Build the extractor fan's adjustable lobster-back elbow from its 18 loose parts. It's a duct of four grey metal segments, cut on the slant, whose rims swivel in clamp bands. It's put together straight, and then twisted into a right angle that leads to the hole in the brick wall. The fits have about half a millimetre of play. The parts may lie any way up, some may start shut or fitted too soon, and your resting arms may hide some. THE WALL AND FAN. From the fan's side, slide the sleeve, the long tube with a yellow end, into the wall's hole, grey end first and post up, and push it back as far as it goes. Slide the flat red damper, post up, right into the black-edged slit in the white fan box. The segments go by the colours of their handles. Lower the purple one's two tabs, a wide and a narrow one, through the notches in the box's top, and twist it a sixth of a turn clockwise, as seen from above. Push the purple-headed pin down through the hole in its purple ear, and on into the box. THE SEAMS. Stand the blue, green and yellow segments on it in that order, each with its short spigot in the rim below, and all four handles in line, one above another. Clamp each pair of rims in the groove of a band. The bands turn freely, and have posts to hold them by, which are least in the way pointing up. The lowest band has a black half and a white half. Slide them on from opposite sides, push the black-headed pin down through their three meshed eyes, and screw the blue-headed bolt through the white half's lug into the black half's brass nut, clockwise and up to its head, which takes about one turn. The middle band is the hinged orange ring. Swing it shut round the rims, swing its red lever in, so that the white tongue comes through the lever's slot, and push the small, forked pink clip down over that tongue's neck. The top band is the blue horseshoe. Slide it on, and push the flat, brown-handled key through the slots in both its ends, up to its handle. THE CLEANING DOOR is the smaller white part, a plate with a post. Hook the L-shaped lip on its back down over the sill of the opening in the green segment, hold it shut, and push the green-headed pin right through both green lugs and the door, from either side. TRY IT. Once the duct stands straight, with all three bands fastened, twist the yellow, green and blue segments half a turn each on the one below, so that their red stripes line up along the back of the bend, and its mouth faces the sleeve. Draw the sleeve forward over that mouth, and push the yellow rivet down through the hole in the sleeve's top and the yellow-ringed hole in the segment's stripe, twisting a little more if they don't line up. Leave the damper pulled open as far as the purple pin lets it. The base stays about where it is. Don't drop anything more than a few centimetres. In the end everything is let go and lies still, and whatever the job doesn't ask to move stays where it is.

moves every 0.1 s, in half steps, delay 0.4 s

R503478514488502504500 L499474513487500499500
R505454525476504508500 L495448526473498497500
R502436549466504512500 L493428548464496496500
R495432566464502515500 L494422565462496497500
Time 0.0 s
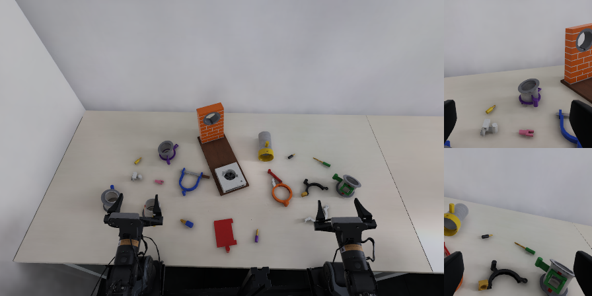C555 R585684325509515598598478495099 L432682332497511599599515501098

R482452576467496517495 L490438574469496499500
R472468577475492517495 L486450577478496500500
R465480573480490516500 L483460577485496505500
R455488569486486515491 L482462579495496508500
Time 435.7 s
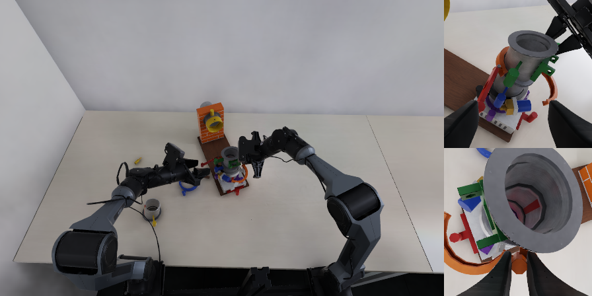C555 R517697370456587523503476597013 L481685359575547546564467431060

hold
L509512482484500502500
L516526465469498504500
L516536453460494507500
L515538450457492511500
L510538452459486512500
L506538454458484513500
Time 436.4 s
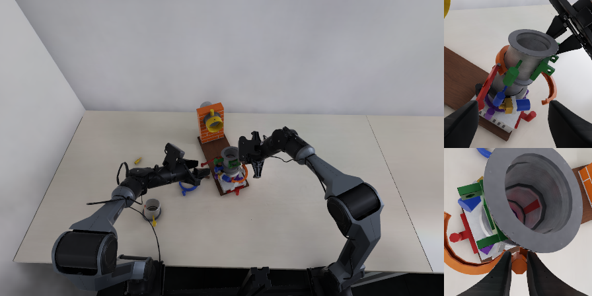C555 R517697370456587523502476597013 L482687357575550544565462434060

L500536460462478514500
L495532463464474515500
L494526470470470514500
L492522476472466513500
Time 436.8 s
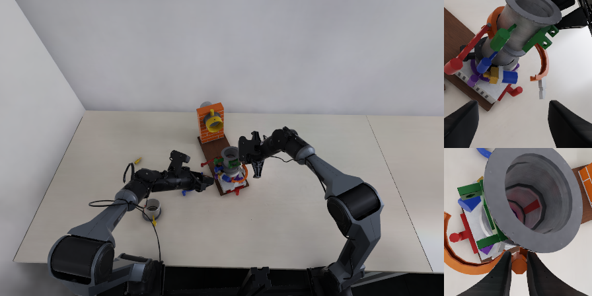C555 R517697370456587523502476597013 L484692349569563535570451449060

L496514483477462509500
L501508491482458505500
L513498499488456497500
L524492504491456492500
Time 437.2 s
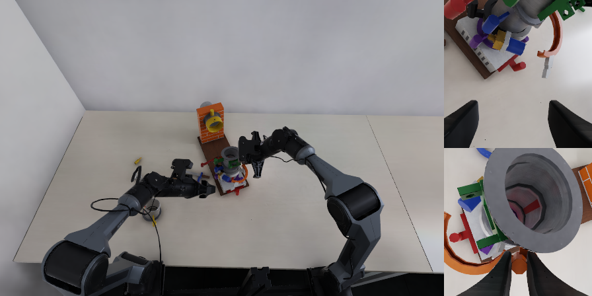C555 R517697370456587523502476597013 L484697342560574530580448471060

L540486504493460481500
L553482503495462475500
L568478501495468468489
L578480501492470464489
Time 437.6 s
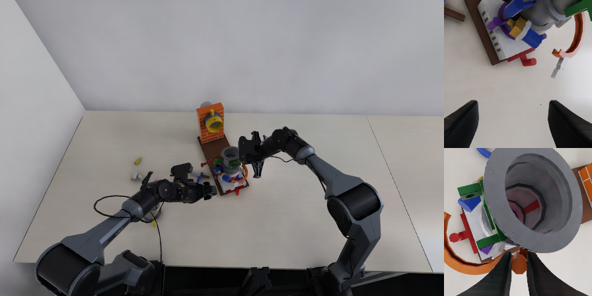C555 R517697370456587523502476597013 L486698340551579535585447497060

L580480509498474463487
L579476518502476461492
L568466535511476462490
L557460544518476464493
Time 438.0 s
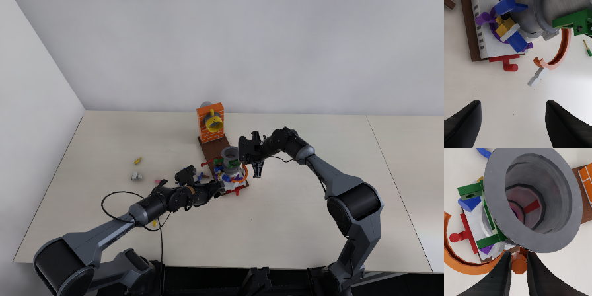C555 R517697370456587523502476597013 L495695339555573541574435517050

L552468541516470465489
L552480534510468466491
L545506522503464473485
L539526513498462477489
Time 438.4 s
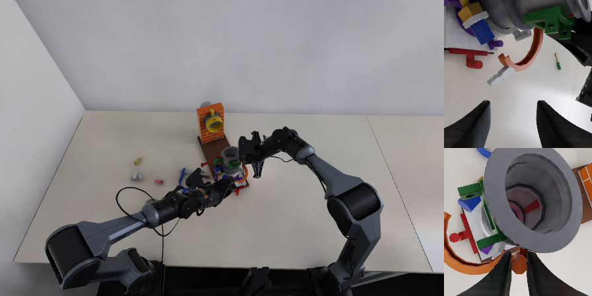C555 R517697370456587523503476597013 L506692343562560551556421525036

L524536504495462485486
L513536499497466491490
L508532498499474494500
L506524499499480497500
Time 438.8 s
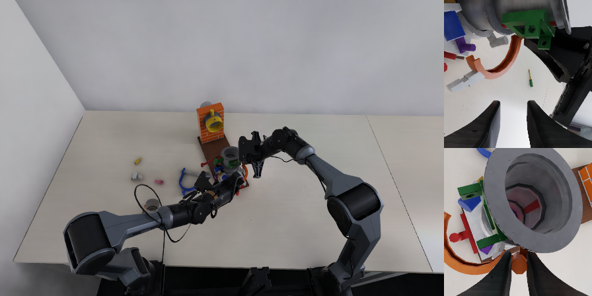C555 R517697370456587523503476597013 L513693346559550563538414533017

L508518503501484498494
L508514505503488499494
L507512507504490500500
L507510507504492500500
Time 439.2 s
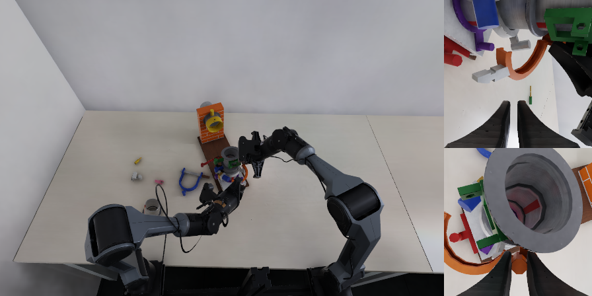C555 R517697370456587523503476597013 L514700345549551570528414542006

L509510508504492500500
L509510508504492500500
L507506507504494500500
L507500504
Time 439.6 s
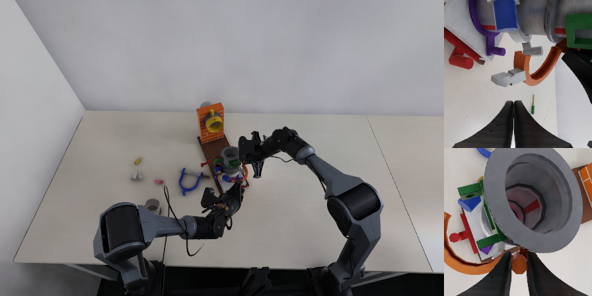C555 R517697370456587523503476597013 L514704345544552573526414545000

L508496503
L511494502
L511494502
L508494503
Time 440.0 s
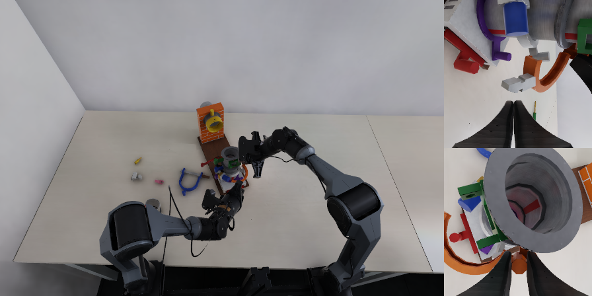C555 R517697370456587523503476597013 L514706346541552575525415546000

L506496502
L504498500
hold
hold
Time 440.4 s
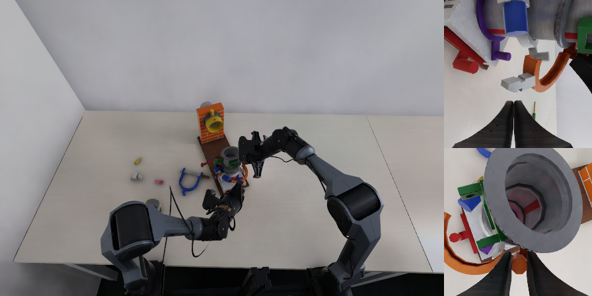C555 R517697370456587523503476597013 L514705346541551575524414545000

hold
L482496510
L463492517
L448490521
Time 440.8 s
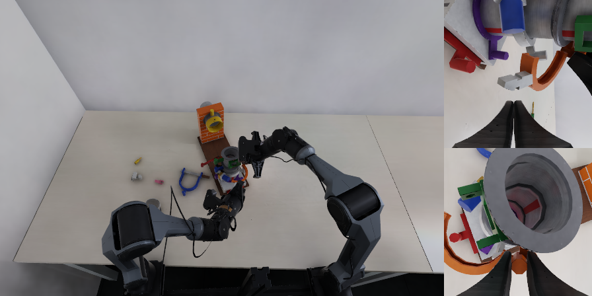C555 R517697370456587523503476597013 L515705346541551576524414544000

L441492521
L442494524
L442492527
L444492531
L448492533
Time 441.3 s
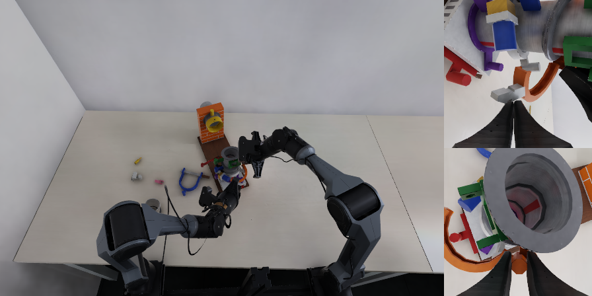C555 R517697370456587523503476597013 L509703349541549576524413543000

L457492534
L463494531
L471496522
L478496519
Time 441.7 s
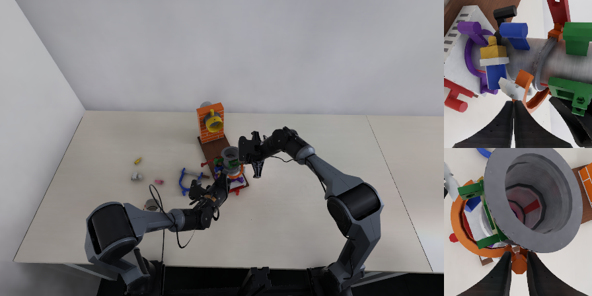C555 R517697370456587523503476597013 L501701355542549576524413543000

L484494518
L486492517500500500500
L489490517
L490488515
